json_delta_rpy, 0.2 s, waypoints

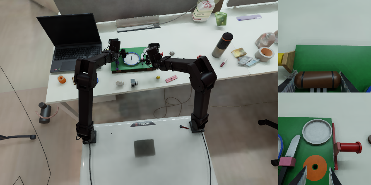R 466 -111 87, 77 -1 -64, -3 -100 -1, 33. L 573 133 42, 72 -2 -70, -1 -100 2, 64. Camera -198 31 886, 46 -3 -89, -10 -100 -2

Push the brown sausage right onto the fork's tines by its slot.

{"right": {"position": {"x": 0.1, "y": 0.1, "z": -0.3}, "rotation": {"roll": -0.1, "pitch": -0.1, "yaw": -0.1}}, "left": {"position": {"x": -8.7, "y": -2.1, "z": 0.1}, "rotation": {"roll": -0.2, "pitch": 1.0, "yaw": 0.1}, "grip": 0.26}}
